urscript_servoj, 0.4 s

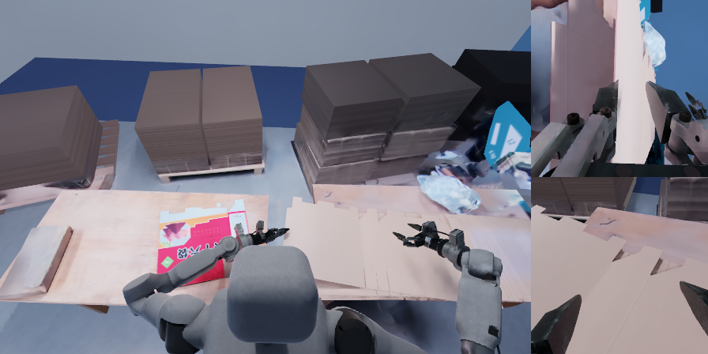R joints -119 24 99 84 45 -24 -64, 420 -577 212, 71 39 -59, 49 -87 1, 88. L joints 33 -46 29 -111 -124 9 -10, 443 -88 97, 44 -86 -25, -2 -29 96, 25. Camera -88 15 1165, 63 1 -78, 4 -100 2
servoj([-2.0744, 0.4102, 1.7267, 1.4743, 0.7862, -0.4209, -1.1112]) # right
rq_move(0) # right
servoj([0.5751, -0.8038, 0.5123, -1.9325, -2.1675, 0.1637, -0.1749]) # left
rq_move(182) # left

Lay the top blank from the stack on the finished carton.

servoj([0.6499, -0.8334, 0.4942, -1.9162, -2.1651, 0.1104, -0.0386]) # left
rq_move(218) # left
